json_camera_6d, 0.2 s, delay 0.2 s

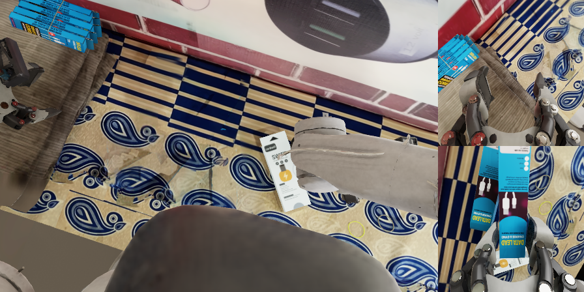R 271 66 910, 49 21 84, 2 97 -25, 42. L -309 -93 847, 67 -21 71, 43 89 -14, 64. Camera 1013, 0 -16 -99
{"right": {"position": [0.271, 0.066, 0.910], "rotation": [0.870, -0.139, -0.472, 0.017, 0.967, -0.253], "gripper": 0.042}, "left": {"position": [-0.309, -0.093, 0.847], "rotation": [0.601, -0.402, -0.691, 0.430, 0.891, -0.145], "gripper": 0.064}}

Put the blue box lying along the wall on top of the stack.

{"right": {"position": [0.290, 0.071, 0.909], "rotation": [0.865, -0.037, -0.500, -0.102, 0.964, -0.247], "gripper": 0.035}, "left": {"position": [-0.309, -0.093, 0.846], "rotation": [0.602, -0.401, -0.690, 0.429, 0.892, -0.144], "gripper": 0.066}}
